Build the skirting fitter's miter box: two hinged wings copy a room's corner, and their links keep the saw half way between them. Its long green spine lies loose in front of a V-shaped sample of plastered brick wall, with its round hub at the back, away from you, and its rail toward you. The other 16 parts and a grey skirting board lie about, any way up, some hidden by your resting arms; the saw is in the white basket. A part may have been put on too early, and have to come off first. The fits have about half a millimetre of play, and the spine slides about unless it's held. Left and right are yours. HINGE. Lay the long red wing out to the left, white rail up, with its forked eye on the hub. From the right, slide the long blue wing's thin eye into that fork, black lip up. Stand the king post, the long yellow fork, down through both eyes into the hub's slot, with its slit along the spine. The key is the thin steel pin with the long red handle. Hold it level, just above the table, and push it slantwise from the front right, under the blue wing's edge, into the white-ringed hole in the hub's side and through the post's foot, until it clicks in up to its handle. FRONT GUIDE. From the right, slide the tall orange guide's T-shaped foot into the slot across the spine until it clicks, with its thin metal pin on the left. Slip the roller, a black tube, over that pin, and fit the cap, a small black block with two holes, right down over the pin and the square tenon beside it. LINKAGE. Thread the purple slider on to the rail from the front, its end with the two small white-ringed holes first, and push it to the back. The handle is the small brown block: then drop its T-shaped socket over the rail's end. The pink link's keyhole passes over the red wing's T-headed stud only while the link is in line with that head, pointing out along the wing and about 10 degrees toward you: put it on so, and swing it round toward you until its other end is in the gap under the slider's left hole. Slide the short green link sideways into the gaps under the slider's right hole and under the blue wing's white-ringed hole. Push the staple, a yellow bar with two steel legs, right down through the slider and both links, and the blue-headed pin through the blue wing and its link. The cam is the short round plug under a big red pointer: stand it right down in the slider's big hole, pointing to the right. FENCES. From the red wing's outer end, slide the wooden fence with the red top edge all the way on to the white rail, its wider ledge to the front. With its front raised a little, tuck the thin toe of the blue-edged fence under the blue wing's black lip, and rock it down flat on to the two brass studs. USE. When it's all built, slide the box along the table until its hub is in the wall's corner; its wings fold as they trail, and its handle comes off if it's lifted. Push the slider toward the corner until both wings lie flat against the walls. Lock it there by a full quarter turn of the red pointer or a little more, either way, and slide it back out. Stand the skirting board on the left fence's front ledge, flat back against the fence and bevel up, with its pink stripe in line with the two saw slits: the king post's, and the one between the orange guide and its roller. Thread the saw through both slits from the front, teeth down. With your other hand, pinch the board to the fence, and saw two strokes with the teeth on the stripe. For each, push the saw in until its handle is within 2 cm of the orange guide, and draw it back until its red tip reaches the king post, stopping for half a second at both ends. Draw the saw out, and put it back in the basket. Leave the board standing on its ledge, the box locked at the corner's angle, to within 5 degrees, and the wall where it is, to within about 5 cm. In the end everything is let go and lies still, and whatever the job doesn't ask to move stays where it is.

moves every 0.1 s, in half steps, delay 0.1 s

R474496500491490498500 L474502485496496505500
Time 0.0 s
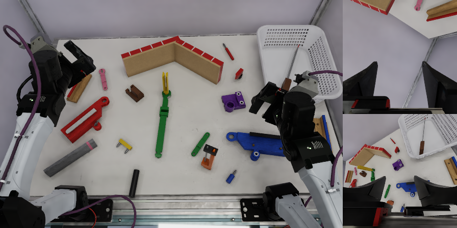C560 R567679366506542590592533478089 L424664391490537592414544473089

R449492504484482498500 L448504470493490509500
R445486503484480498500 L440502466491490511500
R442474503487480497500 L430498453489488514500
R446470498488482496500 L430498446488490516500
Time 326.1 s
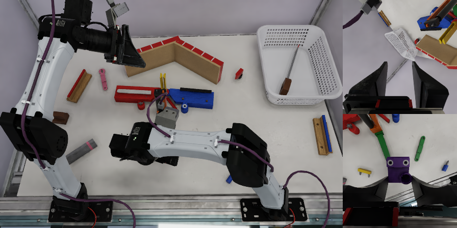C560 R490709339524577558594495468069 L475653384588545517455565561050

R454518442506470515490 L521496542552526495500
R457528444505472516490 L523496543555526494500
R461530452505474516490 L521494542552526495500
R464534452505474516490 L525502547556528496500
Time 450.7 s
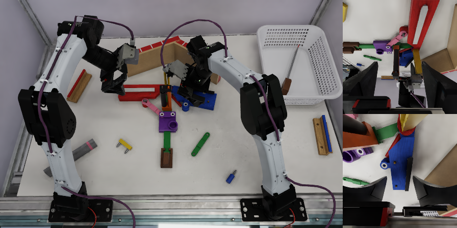C560 R516722399467594508523500597082 L457690392564577500499500600088

R501504506
R500504503
R500504500
R498504499
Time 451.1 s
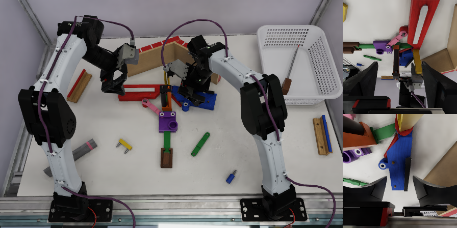C560 R516722400467594509523499597082 L457690392564577500499500600088

R498504499
R498504499
R498504499
R498504499
R498504499
hold
R498502499498500499460
R498500499498500499460
R500498500500500500460
R500496500500502500460
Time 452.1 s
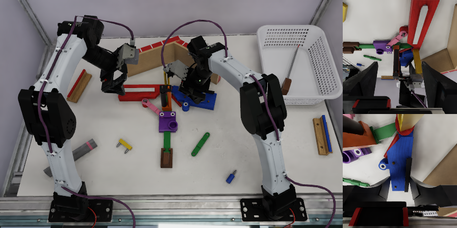C560 R516723400467594508523500597058 L457690392564577500499500600088

R500496500500502500460
R500496500500500500460
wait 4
R502498507500494500490
R505498514500486500490
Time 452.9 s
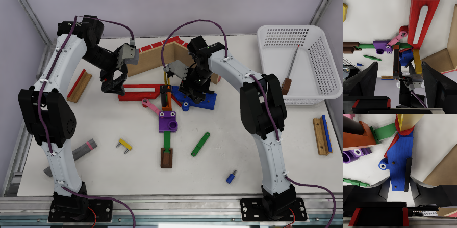C560 R516723400467594508523500597058 L457690392564577500499500600088

R505498519500480500490
R507498523502476501490
R504498524502476501490
R504498524503476500490
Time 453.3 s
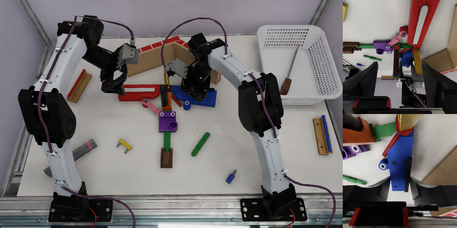C560 R517723402467594504515501599058 L457690392564577500499500600088

R504498518503480500490
R503498520503480502490
R503500520503480502490
R502500517502482501490
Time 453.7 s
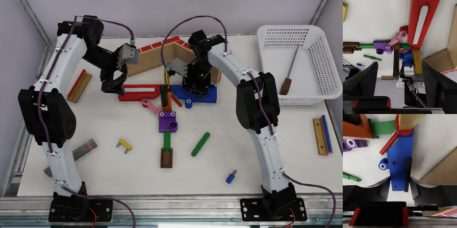C560 R517723405467594501505501600058 L457690392564577500499500600088

R501498511502486501490
R499498507502492501490
hold
hold
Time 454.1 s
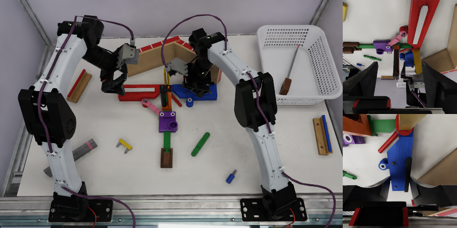C560 R517723407467594499499501600058 L457690392564577500499500600088

hold
hold
R500498500500500503524
R500498500500500503524
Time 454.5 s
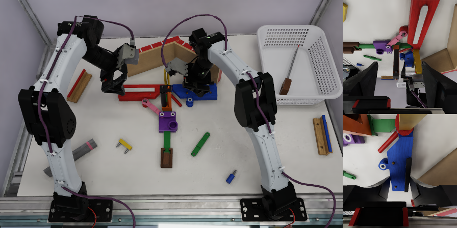C560 R517723407467594499499500600058 L457690392564577500499500600088

R500498500500500503522
hold
hold
hold
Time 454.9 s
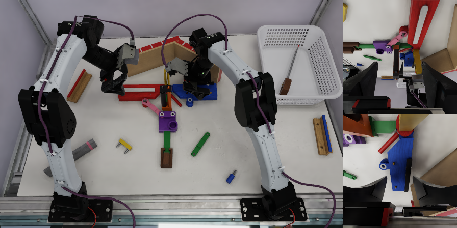C560 R517723407466594499498501600081 L457690392564577500499500600088

hold
R498490496
R496478495
R496462495
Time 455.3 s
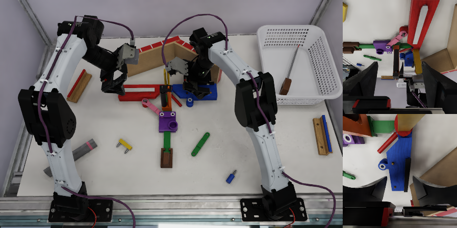C560 R517723407465594499498500600081 L457690392564577500499500600088

R498444496
R498436486495510496500
R502444468488522493500
R506466446477536490500
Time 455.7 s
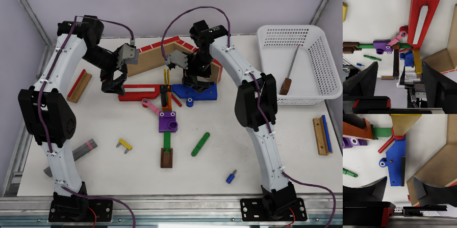C560 R516714409464593504500496600081 L457690392564577500499500600088

R510480435471546488500
R508480431473552486500
R507474429475556486500
R507464429479558484500
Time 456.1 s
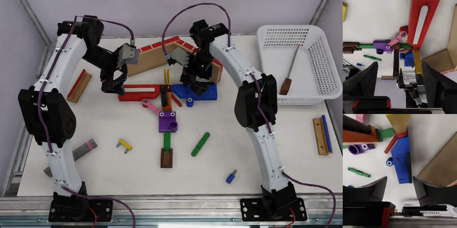C560 R517713403466594499519508598081 L457690392564577500499500600088

R506456434484558485500
R506458436487560485460
R508464438485560483460
R508472441485560483472
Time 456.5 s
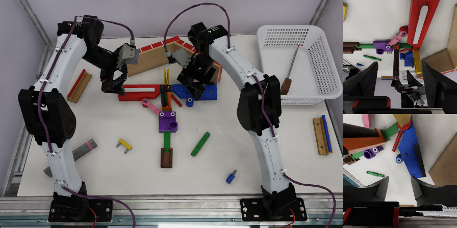C560 R517710395469595497540516590069 L457690392564577500499500600088

R506476444488560483500
R507480442488560483500
R504480445491560483500
R501480453494562485500
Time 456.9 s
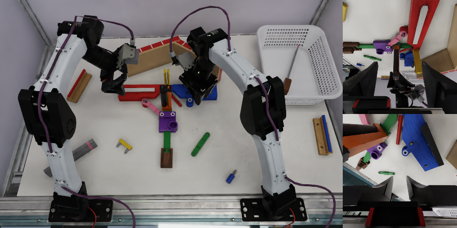C560 R518709386475597495566521572041 L457690392564577500499500600088

R500482457497562485500
R500488457497562485500
R501492460497562485500
R499496462497562485500
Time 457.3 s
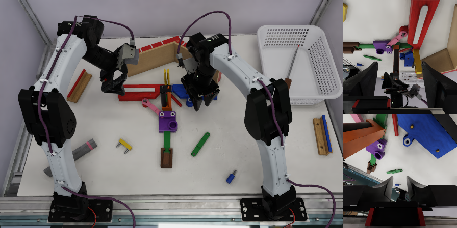C560 R518708378479598494584521550041 L457690392564577500499500600088

R500498464499562484500
R501502466499560484500
R501504466501560486500
R503508467502560484500
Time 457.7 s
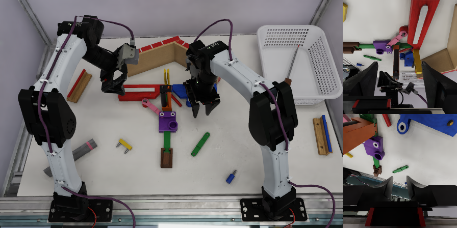C560 R518709372483598494594518528041 L457690392564577500499500600088

R503510470502562484500
R503514470503562482500
R504518472505562484500
R506520472505562484500
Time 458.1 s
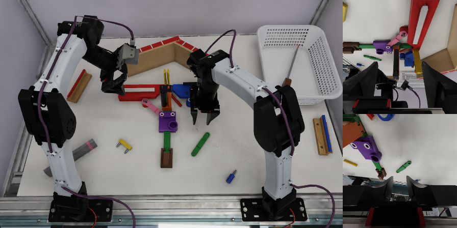C560 R518712366487599494599513501041 L457690392564577500499500600088

R510520475507562485500
R510520480508560483500
R511518483509554485500
R509514489509546485500
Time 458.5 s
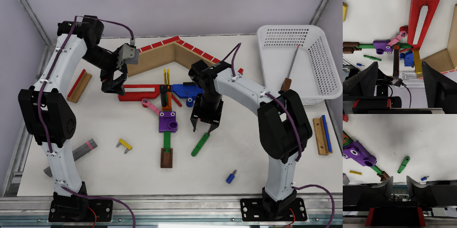C560 R519717359491599494595507470041 L457690392564577500499500600088

R508508496510532487500
R508506499509526489500
R512508497509524489500
R515510491508524486500
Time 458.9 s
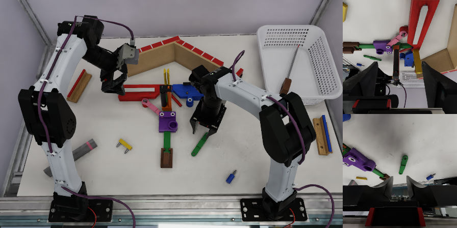C560 R519719358492600496590505456041 L457690392564577500499500600088

R516510489508526486500
R515508491508524486500
R514506495507520488500
R513502500509514489500
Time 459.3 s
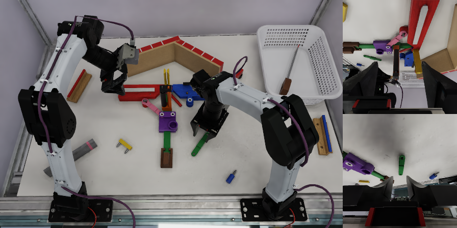C560 R520720356494600496585504448041 L457690392564577500499500600088

R512500501509508489500
R513498503509504489500
R512498501509502489500
R513498500509502489500
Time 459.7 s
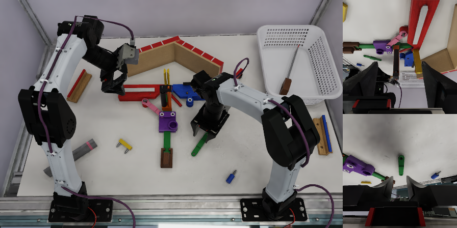C560 R520721356494600497582503444041 L457690392564577500499500600088

R513498500507502491500
R510500500503502492500
R509502502
R504502501
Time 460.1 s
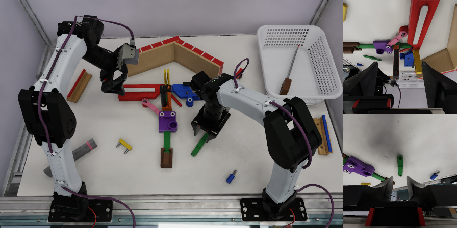C560 R521720356497600501582503443041 L457690392564577500499500600088

hold
hold
hold
hold
hold
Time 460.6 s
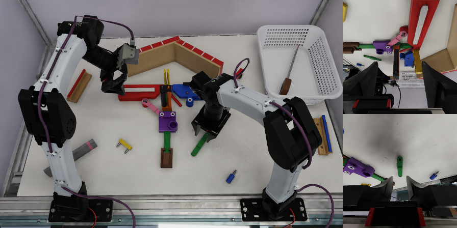C560 R521720356498600501582502443041 L457690392564577500499500600088

hold
hold
hold
hold
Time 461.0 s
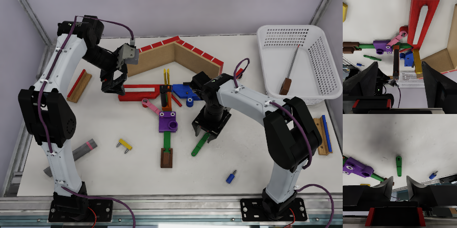C560 R522720355499600500582501443041 L457690392564577500499500600088

R498502503
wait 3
R492514501503498502500
R488526503505498504500
R485534503508498503500
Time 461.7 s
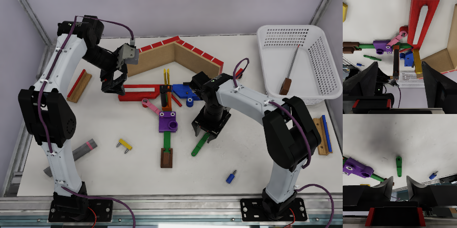C560 R522720355499600500582501443041 L457690392564577500499500600088

R488540496
R496542489500498500500
R499538489
R501530493
